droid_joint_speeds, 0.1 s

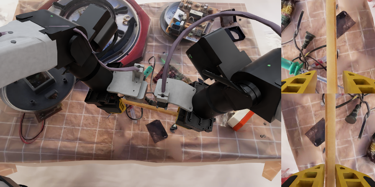R joints 35 81 58 -50 -14 -40, 216 -78 107, 8 35 -93, 98 -22 0, 11. L joints -28 95 69 -55 27 73, 251 62 103, -10 -46 -88, -98 22 0, 30. Camera 54 3 556, 43 4 -90, 5 -100 -2

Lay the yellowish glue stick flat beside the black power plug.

[0.00, 0.00, 0.00, 0.00, 0.00, 0.00, 0.94, 0.00, 0.00, 0.00, 0.01, 0.01, 0.01, 0.77]
